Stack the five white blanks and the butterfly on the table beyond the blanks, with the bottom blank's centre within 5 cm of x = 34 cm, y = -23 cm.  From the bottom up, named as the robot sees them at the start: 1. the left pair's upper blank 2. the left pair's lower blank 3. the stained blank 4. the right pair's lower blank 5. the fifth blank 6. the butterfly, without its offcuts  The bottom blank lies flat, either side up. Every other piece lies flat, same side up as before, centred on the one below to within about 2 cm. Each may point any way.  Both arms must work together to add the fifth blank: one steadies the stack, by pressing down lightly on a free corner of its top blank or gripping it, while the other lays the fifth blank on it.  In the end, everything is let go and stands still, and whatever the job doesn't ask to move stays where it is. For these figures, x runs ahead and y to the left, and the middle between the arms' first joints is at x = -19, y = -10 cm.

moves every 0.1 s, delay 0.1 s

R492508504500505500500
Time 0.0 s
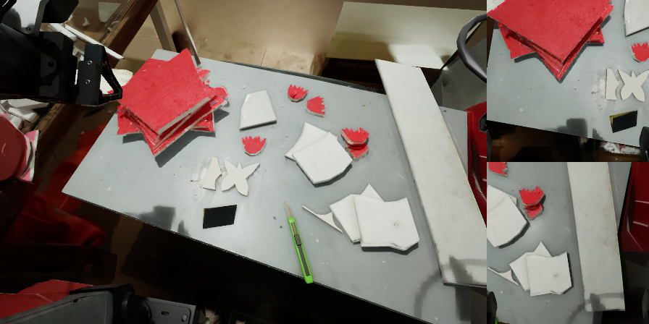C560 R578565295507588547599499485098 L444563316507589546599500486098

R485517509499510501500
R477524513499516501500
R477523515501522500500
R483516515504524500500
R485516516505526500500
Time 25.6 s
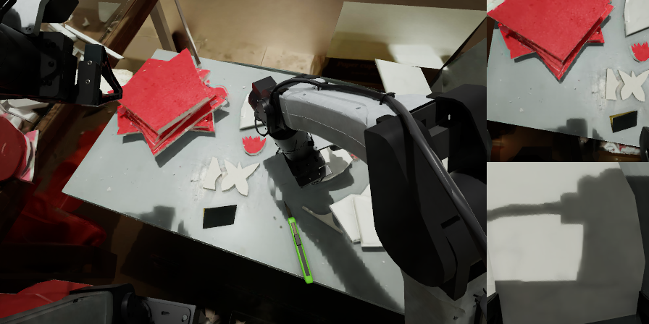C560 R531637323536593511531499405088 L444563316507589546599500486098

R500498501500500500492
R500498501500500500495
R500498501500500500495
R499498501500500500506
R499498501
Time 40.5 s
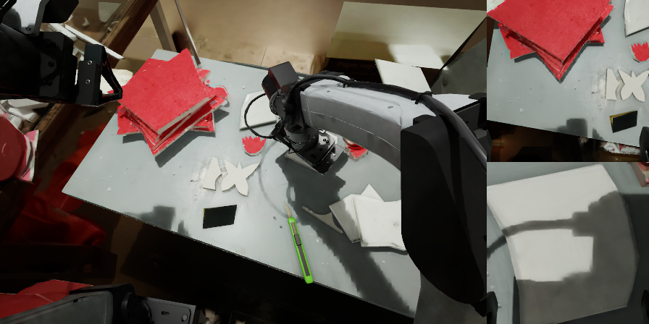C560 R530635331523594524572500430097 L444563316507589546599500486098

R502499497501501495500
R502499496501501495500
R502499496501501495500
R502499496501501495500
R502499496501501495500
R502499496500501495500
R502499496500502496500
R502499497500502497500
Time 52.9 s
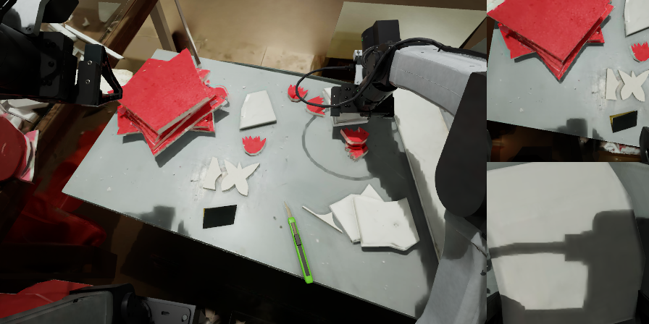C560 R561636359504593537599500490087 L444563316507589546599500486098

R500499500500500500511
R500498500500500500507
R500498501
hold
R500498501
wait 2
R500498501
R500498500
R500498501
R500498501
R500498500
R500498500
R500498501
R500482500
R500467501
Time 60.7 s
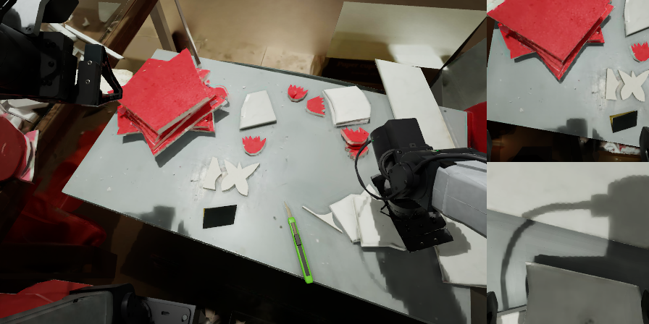C560 R575632292545589511522501402097 L444563316507589546599500486098

R509500492498501494500
R509498492498501494500
R509498491498501494500
R509497492498501494500
R509497492498501494500
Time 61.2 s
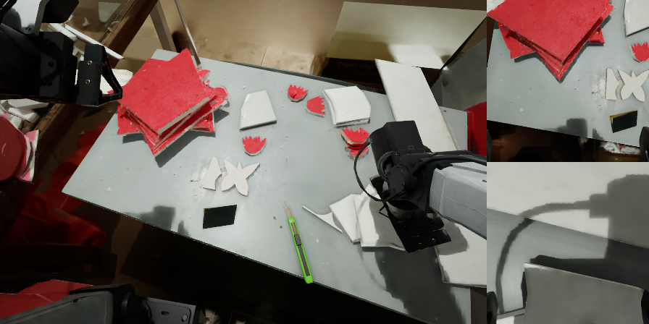C560 R575633292545589511522501402097 L444563316507589546599500486098

R509497491498501494500
R508497492498501494500
R508497492499501494500
R508497492499501494500
R509497492499501494500
R509497491498501494500
R508497491498501494500
R508497490498501494500
R509497490498501494500
R509497490498501494500
R508497491498501494500
R508497490498501494500
R509497490498501494500
R509497490498501494500
R508497490498501494500
R508497490498501494500
R509497491498501494500
R509497490498501494500
R508497490498501494500
R508497490498501494500
R509497490498501494500
R509497490498501494500
R508497490498501494500
R508497490498501494500
R509497490498501494500
R509497490498501494500
R508497490498501494500
R508497490498501494500
R509497490498501494500
R509497490498501494500
R508497490498501494500
R508497490498501494500
R509497490498501494500
R509497491498501494500
R508497490498501494500
R508497490498501494500
R509497490498501494500
R509497490498501494500
R508497491498501494500
R508497490498501494500
R509497490498501494500
R508497490498501494500
R508497490498501494500
R509497490498501494500
R509497490498501494500
R508497490498501494500
R508497490498501494500
R509497490498501494500
R508497490498501494500
R508497490498501494500
R508497490498501494500
R509497490498501494500
R509497490498501494500
R507497492498501495500
R506496493499501496500
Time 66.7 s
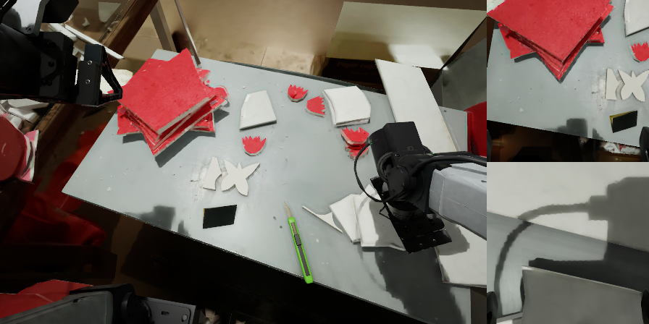C560 R575633292546588511522501402097 L444563316507589546599500486098

R506497493499501496500
R506497493499501496500
R506497493499501496500
R506497493499501496500
R506497493499501496500
R505497494499500497500
R503496495
R502496497
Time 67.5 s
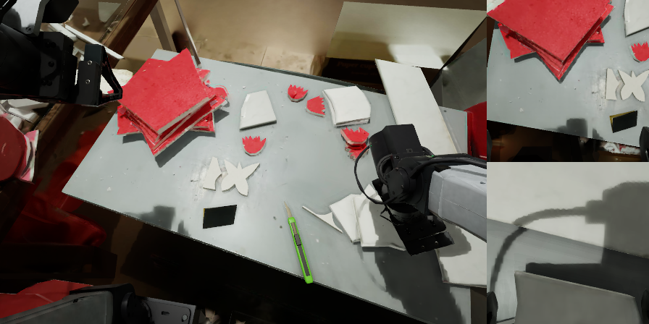C560 R576633291548587510522499402097 L444563316507589546599500486098

R501496497
R501496498
R501496498
R501496498
R501496498
R501499497
R501502496
R501505495
R500503498
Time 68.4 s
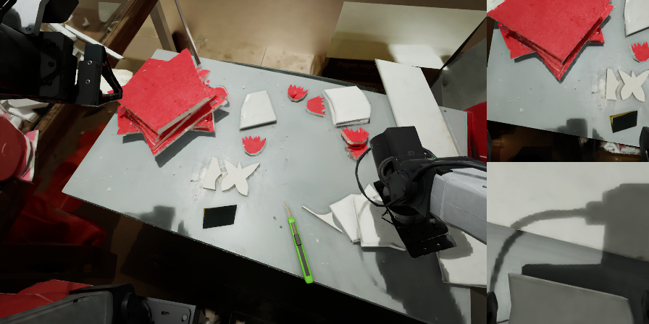C560 R577634290549587509522498402097 L444563316507589546599500486098

R500501502
R500499504
R500499504
R500499504
R500499504
R500499504
R500499504
R499500503
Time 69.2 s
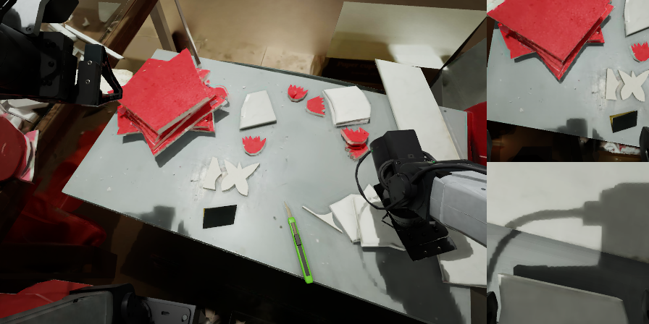C560 R577634289549587509522498402097 L444563316507589546599500486098

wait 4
R500500502
R499501504
R499501503
R500501503
R500501503
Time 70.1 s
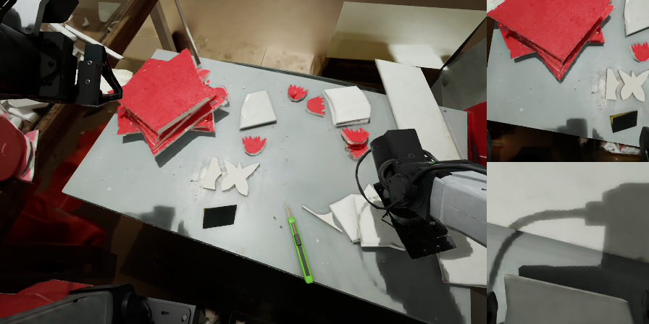C560 R577634290549587510522499402097 L444563316507589546599500486098

R499501502
R500501502
R500501502
R500501502
R500501502
R499501502
R499501502
R500501502
R500501502
R499501502
R500504502
R500507502
R500510502
R500511500
R500510498
R500508497
R500506497
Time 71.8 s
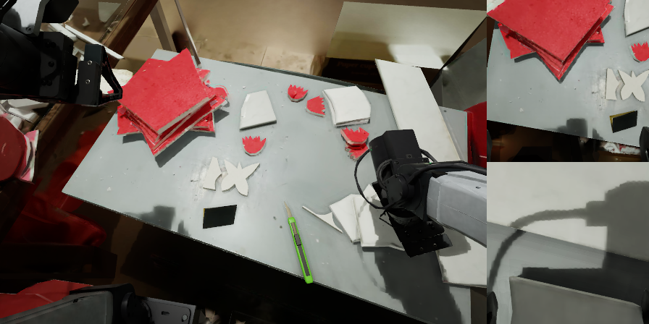C560 R577636291549586512522501402097 L444563316507589546599500486098

R500506497
R500506496
R500506496
R500506496497500500500
R500506496497500500500
R500506496
R500506496
R500506496
R500505497
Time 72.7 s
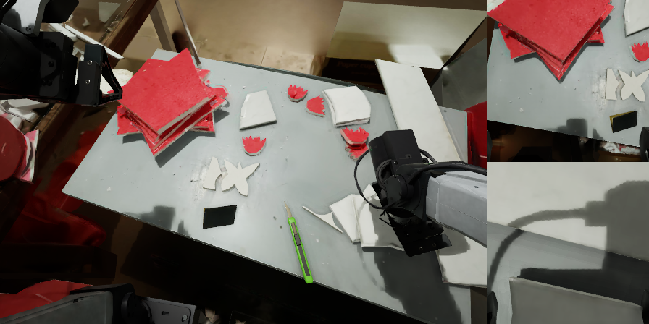C560 R577636291549587511522501402097 L444563316507589546599500486098

R500503498
hold
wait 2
R500500500500500500495
R499499500500500500495
R499499500500500500492
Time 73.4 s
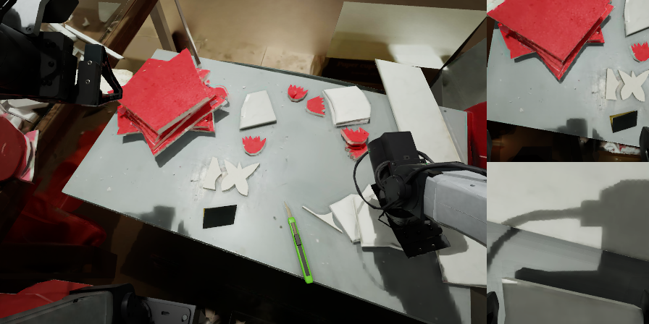C560 R577637291549587510522499402096 L444563316507589546599500486098

R500499500500500500492
R500499500500500500492
R500499500500500500492
R500499500500500500492
R500499500500500500495
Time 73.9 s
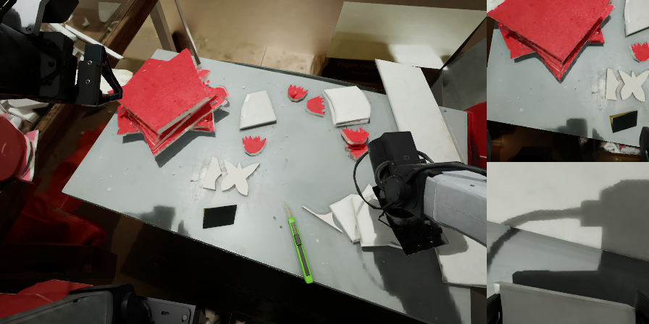C560 R577637291549587510522499402086 L444563316507589546599500486098

R499484500500500500495
R499468500500500500506
R498450507500496500500
R497437516501493500500
R494450526500485500500
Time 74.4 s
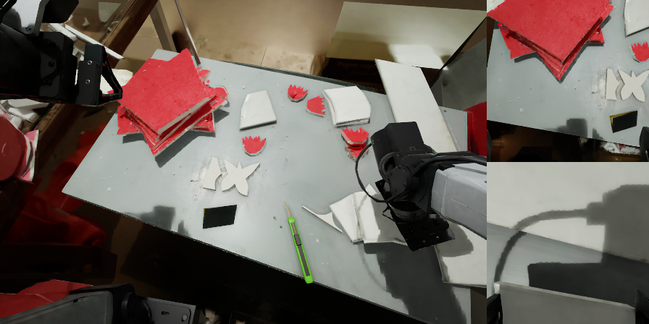C560 R577629293549586512523500403085 L444563316507589546599500486098

R492470530497479500500
R492488518495482500500
R490495526496480501500
R487496536498477502500
R488495535500481503500
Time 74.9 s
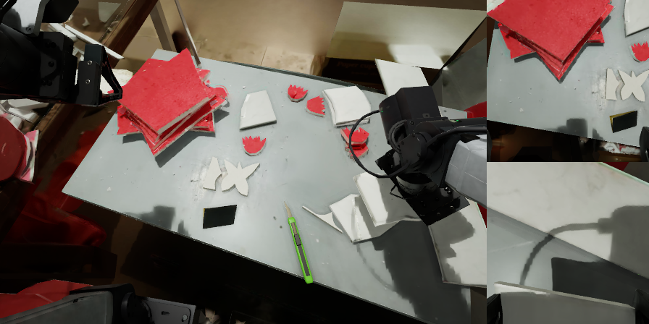C560 R577621301548586518539498408085 L444563316507589546599500486098

R486492543503479503500
R485492548504476503500
R487492542504480504500
R486492547505478504500
R486491551505476504500
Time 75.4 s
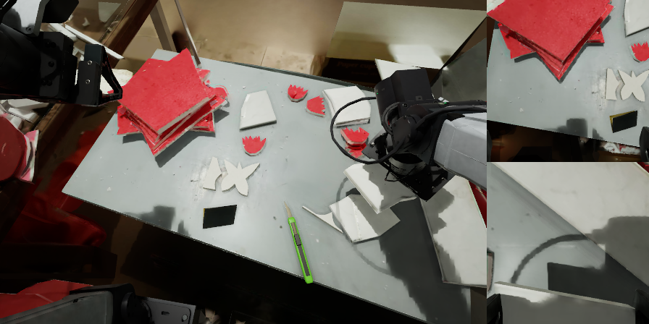C560 R574622312543587525560493420085 L444563316507589546599500486098

R488491544505481504500
R487491547505479504500
R485490550505476504500
R487490544506481504500
R486490548506479504500
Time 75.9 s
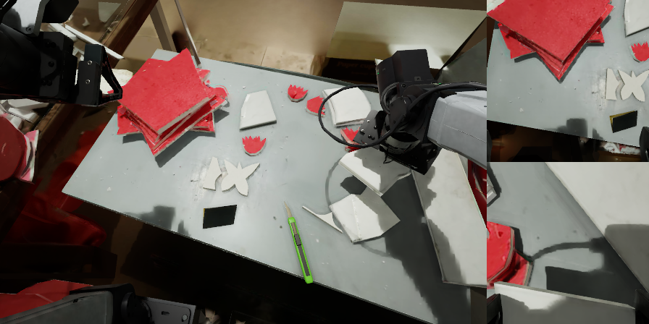C560 R571622325534588533579493439085 L444563316507589546599500486098

R485489550505476504500
R487489545506480504500
R486489547506478504500
R484490549506476504500
R486489544506480505500
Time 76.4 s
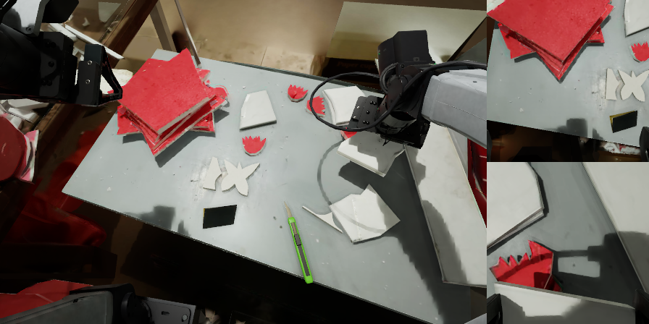C560 R569622336526589539589494456085 L444563316507589546599500486098

R485490545506478505500
R484489548505475505500
R486489542505480504500
R484491541504478504500
R482493540502475504500
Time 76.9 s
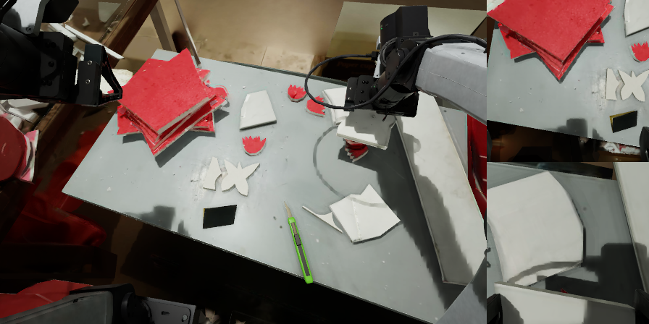C560 R566621352515588546597495478085 L444563316507589546599500486098

R484493535502479505500
R484494536502477505500
R483495535500475505500
R484494530501479505500
R484498529501478505500
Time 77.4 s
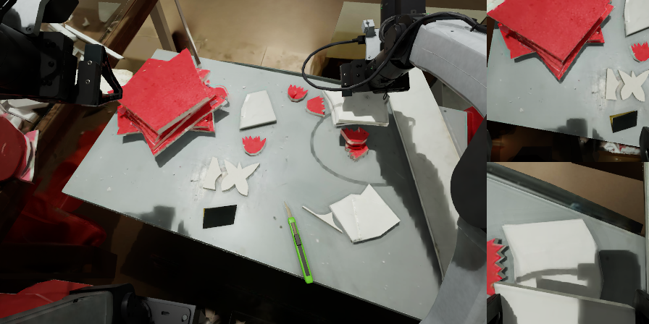C560 R564621365504588548600495501085 L444563316507589546599500486098

R483501524499478505500
R483500529500479505500
R485506520500483505500
R486511509499486506500
R487512505499489506500
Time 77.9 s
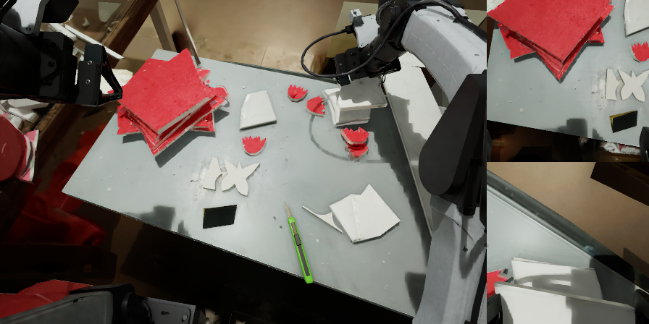C560 R561622377493588548597495523085 L444563316507589546599500486098

R489509508500491506500
R490505510502493506500
R490502510502494506500
R491501508502495506500
R491502507503496505500
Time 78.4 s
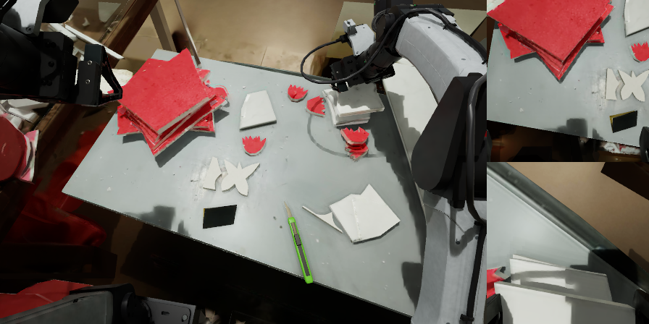C560 R560628377490589544596496529085 L444563316507589546599500486098

R491504505502496505500
R491503505502496506500
R491502506503496506500
R492502506503497506500
R492502506503497506500
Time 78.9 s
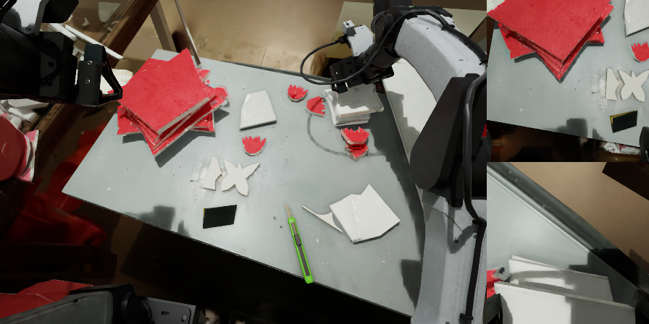C560 R560629377490589544595496530085 L444563316507589546599500486098

R492500507503497506500
R492499508504497506500
R492499508504497505500
R492499508504497505500
R492499508504497506500
R492499508504497506500
R492499508504497505500
R492499508504497505500
R492499508504497505500
R492503508504497506500
R492506507503497506500
R493509506503497505500
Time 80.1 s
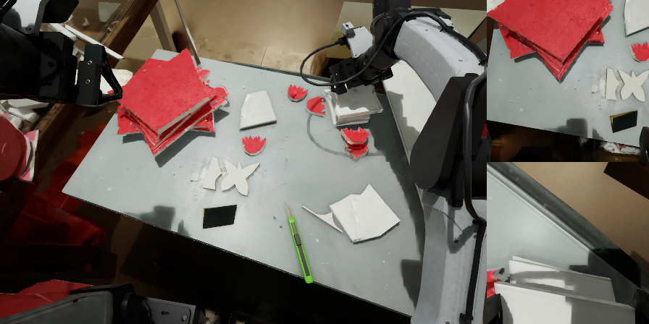C560 R560630377489589544595497530085 L444563316507589546599500486098

R494510506503498504500
R494510505502498504500
R494508506503498504500
R494507507503498504500
R494508506503498504500
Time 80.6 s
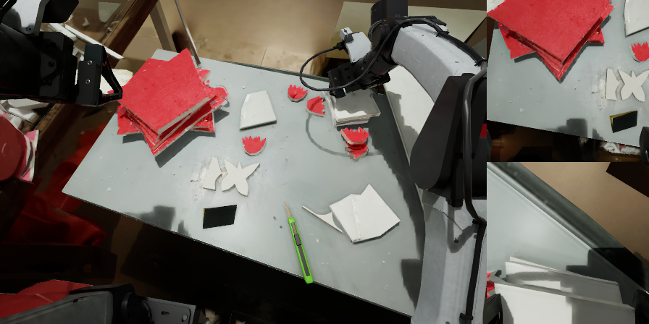C560 R559633377488589544595498531085 L444563316507589546599500486098

R494505506502498504500
R494503506502498504500
R494502506502498504500
R494501506503498504500
R494500506503498504500
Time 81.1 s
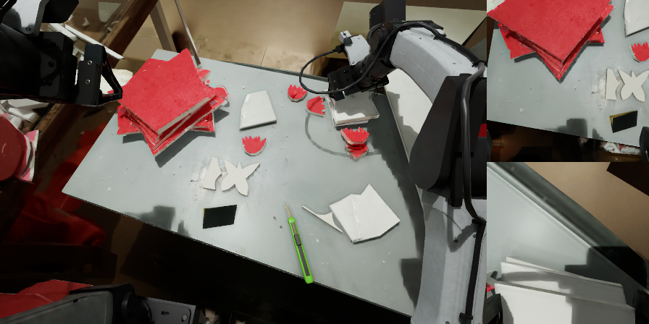C560 R559634377488589544595498531085 L444563316507589546599500486098

R494500506503498504500
R494500505502498504500
R494500505502498504500
R494500505502498504500
R494500505502498504500
R494500505502498504500
R494500505502498504500
R495500505502498503500
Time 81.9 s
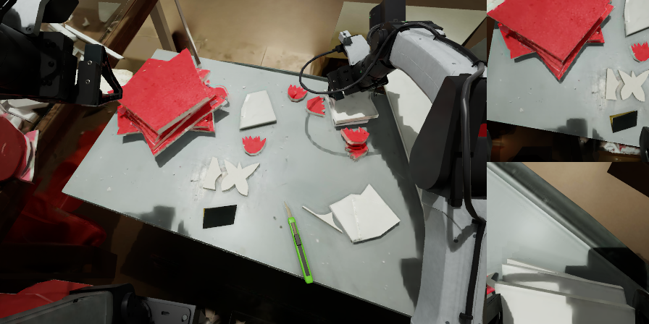C560 R559634378487588545595498531085 L444563316507589546599500486098

R497499504502499502500
R499499504
R499499503
R499499502
R500499502
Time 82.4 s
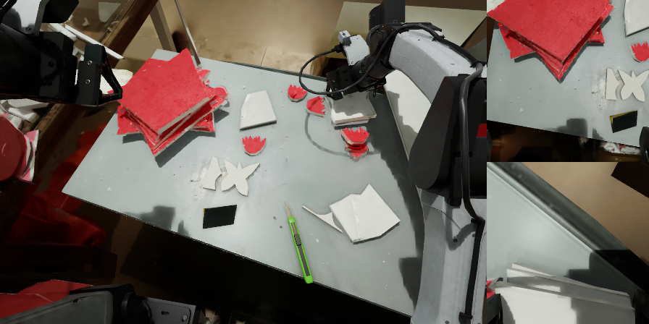C560 R558635378485588545595500532085 L444563316507589546599500486098

R499499502
R499499502
R499499502
R499499502
R499499502
R500499502
R500498502
R500499502
R500499501500500500514
R499498501500500500513
R500498500500500500508
R500497501
R500497501
